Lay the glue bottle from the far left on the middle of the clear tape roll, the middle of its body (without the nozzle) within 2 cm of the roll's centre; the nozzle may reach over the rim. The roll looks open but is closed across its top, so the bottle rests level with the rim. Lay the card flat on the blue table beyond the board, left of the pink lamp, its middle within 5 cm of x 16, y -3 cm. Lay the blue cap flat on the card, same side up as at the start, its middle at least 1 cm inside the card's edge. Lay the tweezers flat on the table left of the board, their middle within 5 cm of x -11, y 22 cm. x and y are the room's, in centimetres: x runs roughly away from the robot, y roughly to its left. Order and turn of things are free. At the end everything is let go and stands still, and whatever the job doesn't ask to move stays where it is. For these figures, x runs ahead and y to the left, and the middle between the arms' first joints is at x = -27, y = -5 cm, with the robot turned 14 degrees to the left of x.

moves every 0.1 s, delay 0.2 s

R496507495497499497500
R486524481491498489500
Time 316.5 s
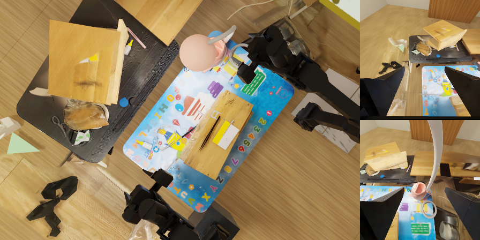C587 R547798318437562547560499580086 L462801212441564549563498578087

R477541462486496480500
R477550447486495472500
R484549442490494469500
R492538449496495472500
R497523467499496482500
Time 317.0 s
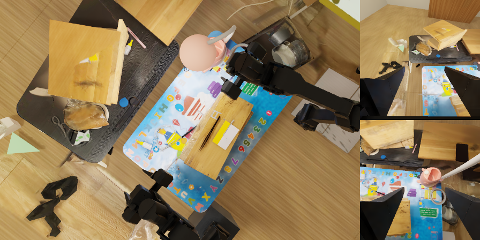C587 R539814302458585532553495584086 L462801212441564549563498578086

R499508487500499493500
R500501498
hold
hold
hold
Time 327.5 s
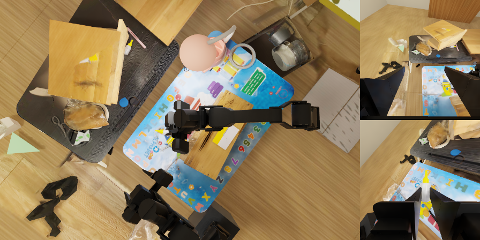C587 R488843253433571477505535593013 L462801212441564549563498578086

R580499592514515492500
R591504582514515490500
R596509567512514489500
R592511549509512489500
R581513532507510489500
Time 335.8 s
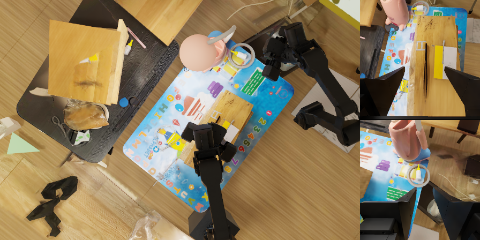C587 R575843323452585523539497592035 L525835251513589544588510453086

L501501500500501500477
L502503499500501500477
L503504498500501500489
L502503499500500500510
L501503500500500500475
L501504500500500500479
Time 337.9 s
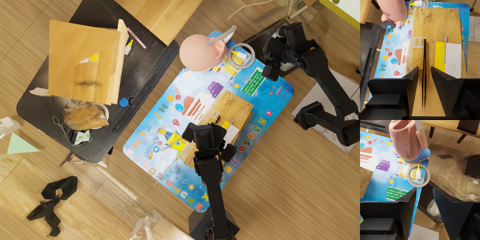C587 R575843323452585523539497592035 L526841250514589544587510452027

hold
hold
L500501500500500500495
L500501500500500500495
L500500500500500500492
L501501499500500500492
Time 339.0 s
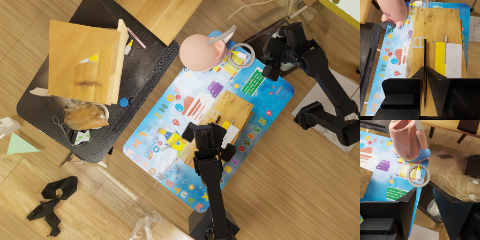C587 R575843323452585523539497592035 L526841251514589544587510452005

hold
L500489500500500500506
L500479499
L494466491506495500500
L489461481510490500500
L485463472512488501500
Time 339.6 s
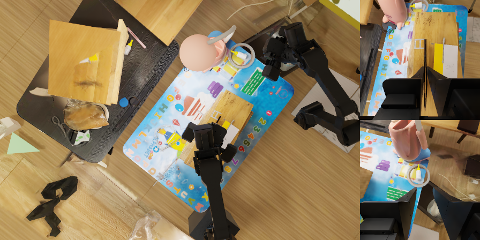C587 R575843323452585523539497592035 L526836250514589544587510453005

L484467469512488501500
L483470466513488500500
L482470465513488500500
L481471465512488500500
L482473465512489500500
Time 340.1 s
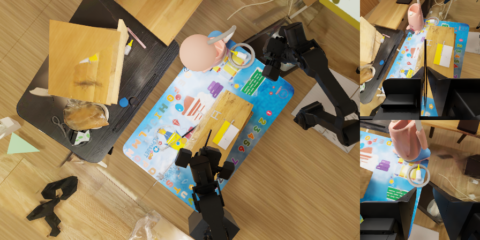C587 R575843323452585523539497592035 L518819235502578562595519474005

L489484479507493500500
L497494494503498500500
L501498500
hold
hold
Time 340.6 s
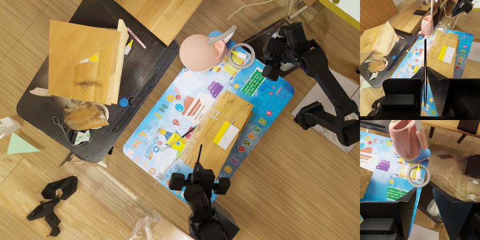C587 R575843323452585523539497592035 L512811225494570571597521488005

hold
L498503499500498499500
L492515494498491497500
L485533486494483493500
L479548478492475490500
L476558471492470489500
L476564464492465488500
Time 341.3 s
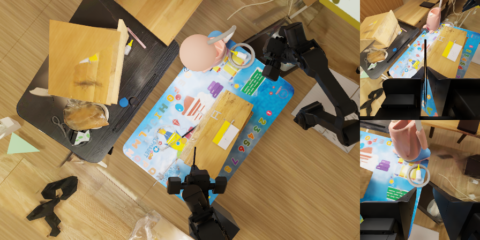C587 R575843323452585523539497592035 L508819221487574566599514503005

L479566458492463488500
L484565455493464490500
L488559455494466492500
L493550459495470494500
L497537467497477496500
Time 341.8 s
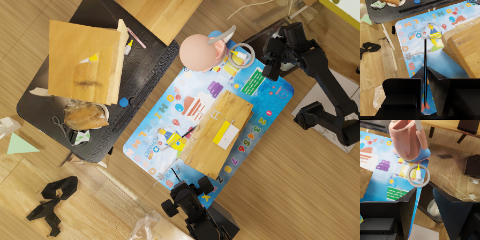C587 R575843323452585523539497592035 L499851202469585542582501558005

L499522480498486498500
L499509492499495499500
L500502499
hold
hold
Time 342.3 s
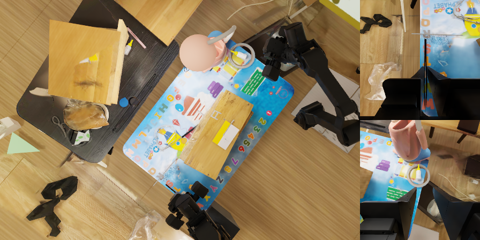C587 R575843323452585523539497592035 L497863190463589529562500578005

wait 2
L500501501
L500502503
L501503504
L501503503
L501503502
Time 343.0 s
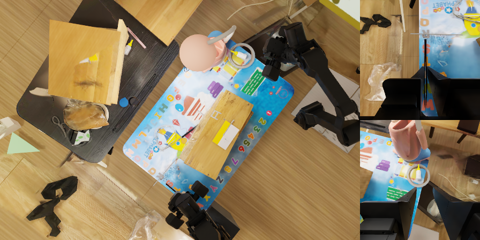C587 R575843323452585523539497592035 L498864191464589529563500578005

L501504502
L500503503
L500502503
L500503502
L501504501
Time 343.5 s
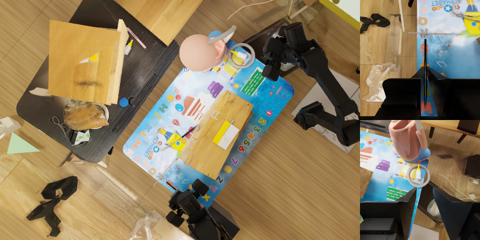C587 R575843323452585523539497592035 L498865192464589529563500578005

L501505501
L500504501
L500503500
L500502500
L501503500
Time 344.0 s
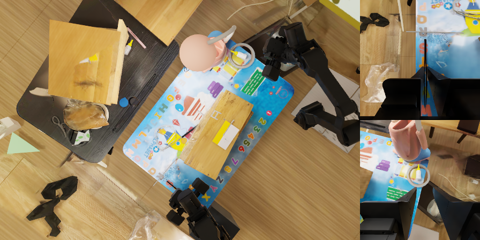C587 R575843323452585523539497592035 L498867193464589529563500578005

L501503500
L501503499
L500502499
L500502499
L500502500
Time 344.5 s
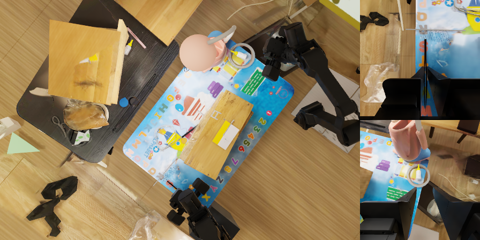C587 R575843323452585523539497592035 L499869193464589529563500578005

L501503499
L501503499
L501504499
L500500500
hold
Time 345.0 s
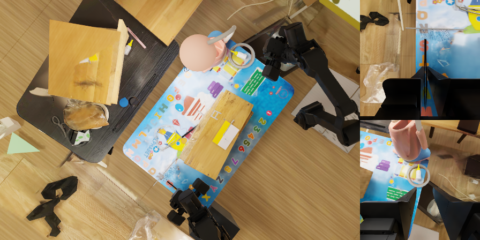C587 R575843323452585523539497592035 L499869193463588529563500578005

hold
hold
hold
L500500501501500500520
L500500501501500500520
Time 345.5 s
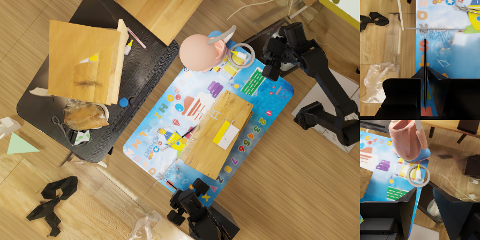C587 R575843323452585523539497592035 L499869192463588529563501578005

L501501500500500500513
hold
hold
hold
hold
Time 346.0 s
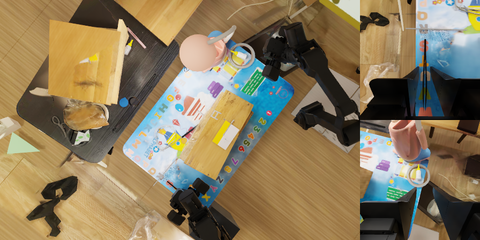C587 R575843323452585523539497592035 L499869193463588529563501578024

L500489500
L500479499
L500461505498508500516
L501449511497515501516
L502443518496519501524
L503446521495520501514
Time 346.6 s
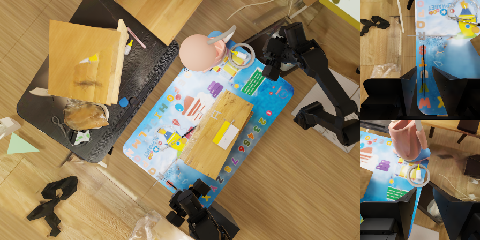C587 R575843323452585523539497592035 L499859194465589530568502574038

L503447523496520501526
L504448524496519501513
L503469514497511500509
L501489505499504501500
hold
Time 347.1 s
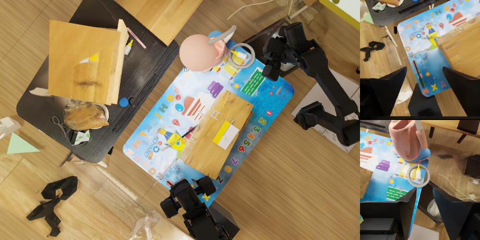C587 R575843323452585523539497592035 L500833204475591533588506548075

hold
hold
hold
L502499507500504500500
L510499526501515500500
L524499550501530500500
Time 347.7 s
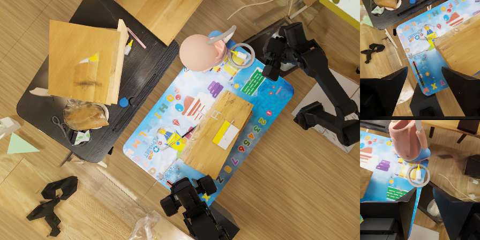C587 R575843323452585523539497592035 L501832205476591533589507546074

L540501568502542501500
L555504575503549502500
L567508572504550502500
L572511561504546501500
L564511544504537501500
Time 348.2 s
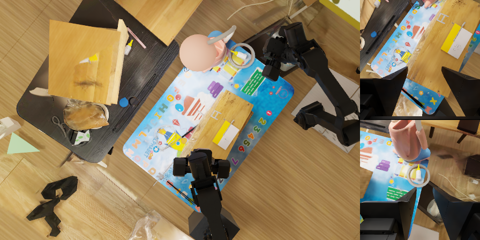C587 R575843323452585523539497592035 L518834233499590543599508486074

L543507526503523501500
L519503510501510500500
L504501502
hold
hold
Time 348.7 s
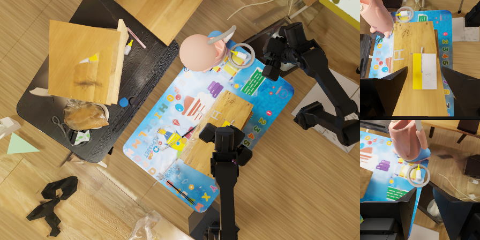C587 R575843323452585523539497592035 L540838249518588543583510445074

hold
L500501500
L501503500501500500500
L501505500
L501504500
L500503500501500500500
L500504500
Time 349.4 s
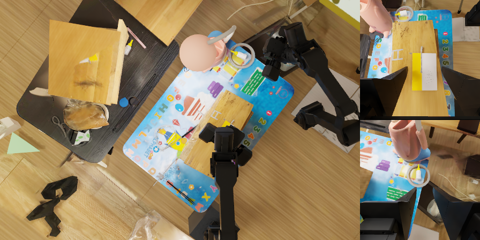C587 R575843323452585523539497592035 L540839249518588544582510444074

L500504500501500500500
L500502500
L500503500
L500504500
L500504500
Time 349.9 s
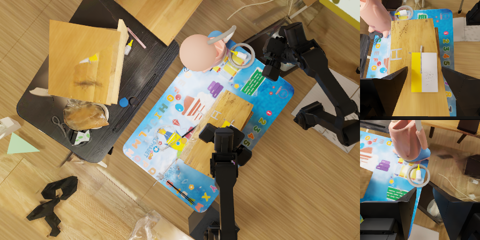C587 R575843323452585523539497592035 L540841249518588545582511444074

L500504500
L500504500
L499503500
L499504500
L500500500
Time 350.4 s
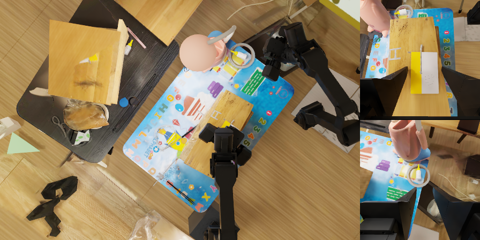C587 R575843323452585523539497592035 L540842249518587545582511444074

L500500500
hold
hold
hold
L500501500500500500495
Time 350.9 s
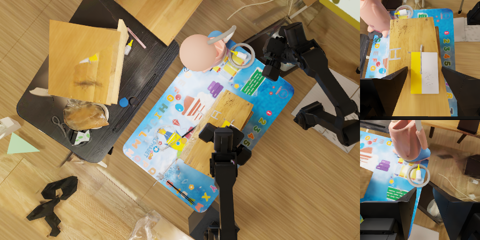C587 R575843323452585523539497592035 L540842249519587545582511444074

L500501500501500501495
L500501500501500501492
L500501499500500500492
L500502499500500500495
L499501500500500501492
L499500500500500501492
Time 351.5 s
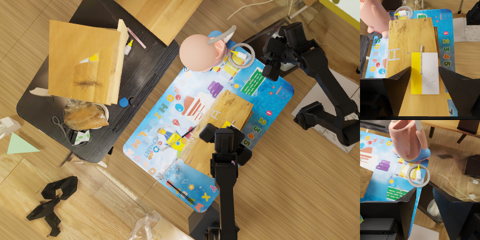C587 R575843323452585523539497592035 L541842249519587546582511444059

L499501500500500500492
L499501500500499500492
L499500500500499500495
L499501500500500501495
L499489500499500500506
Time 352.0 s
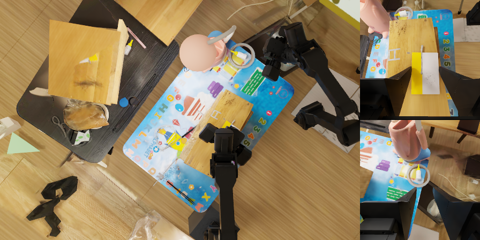C587 R575843323452585523539497592035 L541842249519587546582512444057

L499478500
L491466507498495496500
L483462513496490492500
L475462519496487491500
L472466520495487491500
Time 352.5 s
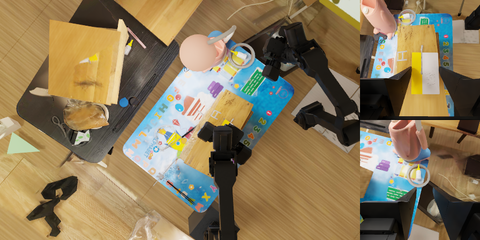C587 R575843323452585523539497592035 L538834251519588544585508448057

L470469522495487491500
L469469523495487491500
L469471523495487491500
L469471522496488492500
L482483513498493495500
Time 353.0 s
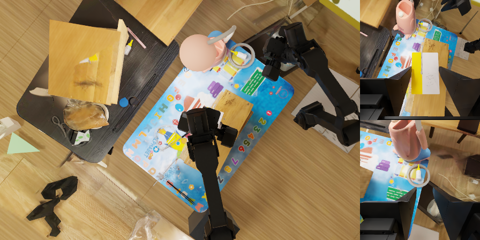C587 R575843323452585523539497592035 L523818262523589540595490469057

L494493504
L501499501
L501498501
L501498500
hold
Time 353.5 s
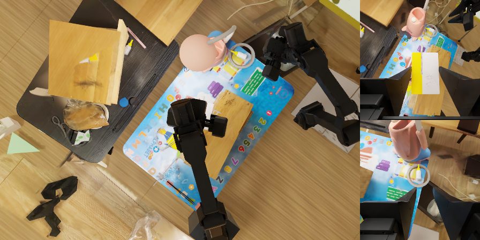C587 R575843323452585523539497592035 L517813266525588539596483478057

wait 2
L498506506500501501500
L490521520501504503500
L481542537503508505500
L473563548504511507500
L469576551505512508500
L469582546505512508500
L472578537505511508500
